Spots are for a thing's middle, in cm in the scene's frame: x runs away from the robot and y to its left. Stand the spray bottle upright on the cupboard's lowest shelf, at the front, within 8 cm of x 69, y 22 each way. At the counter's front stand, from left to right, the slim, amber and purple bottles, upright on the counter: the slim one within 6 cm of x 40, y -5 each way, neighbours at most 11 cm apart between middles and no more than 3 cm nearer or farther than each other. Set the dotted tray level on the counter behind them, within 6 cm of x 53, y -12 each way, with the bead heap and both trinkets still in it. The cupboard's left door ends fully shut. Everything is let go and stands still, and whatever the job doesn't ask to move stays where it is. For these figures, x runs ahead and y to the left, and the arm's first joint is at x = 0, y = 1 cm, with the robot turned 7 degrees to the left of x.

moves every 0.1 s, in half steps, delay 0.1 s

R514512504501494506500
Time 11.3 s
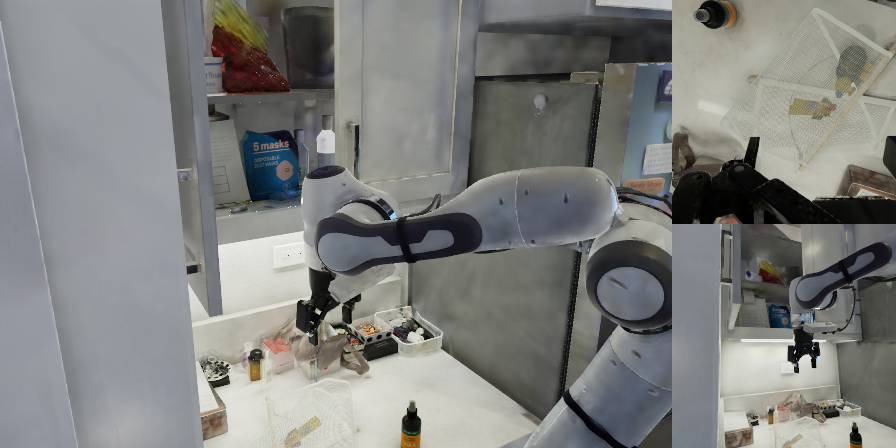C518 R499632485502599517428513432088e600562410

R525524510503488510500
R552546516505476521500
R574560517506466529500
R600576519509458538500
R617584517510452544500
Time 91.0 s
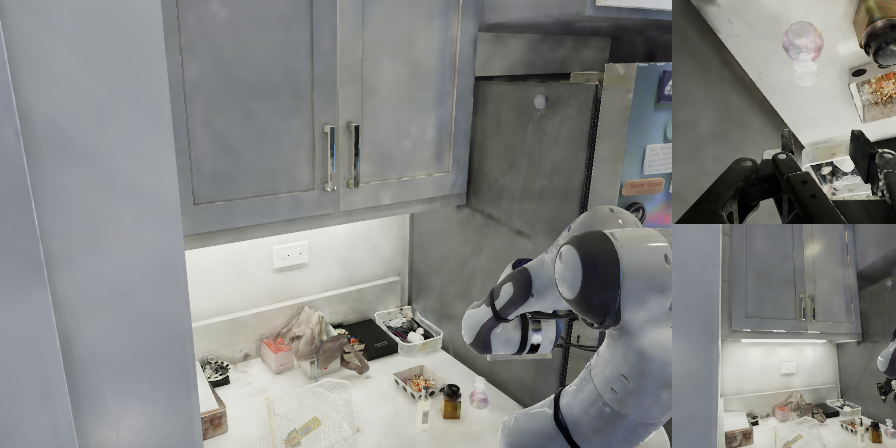C518 R594671536498584554400500495046e599563403

hold
hold
hold
hold
hold
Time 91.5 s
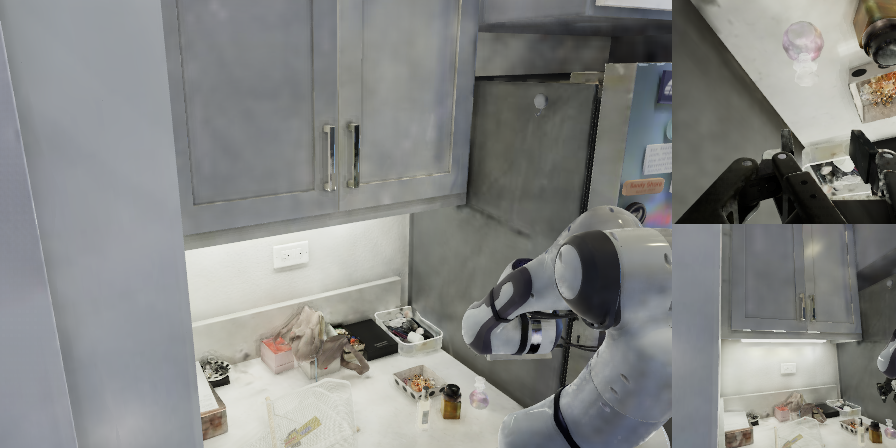C518 R594671536498584554400500495046e599563403

hold
hold
hold
hold
hold
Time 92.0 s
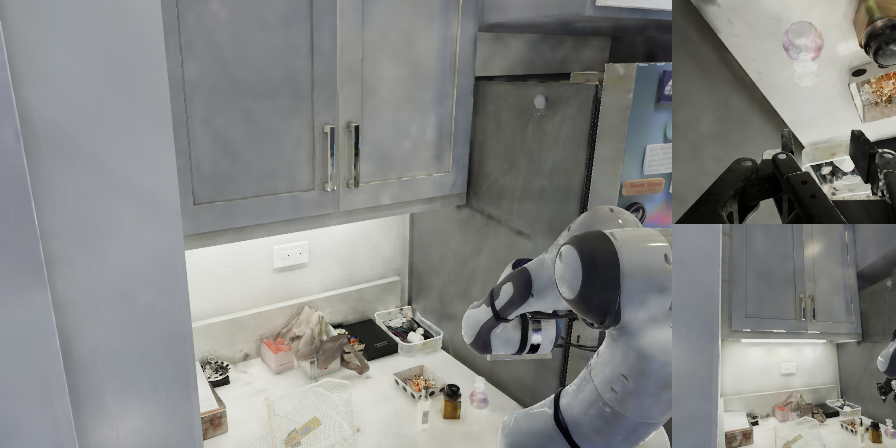C518 R594671536498584554400500495046e599563403

done
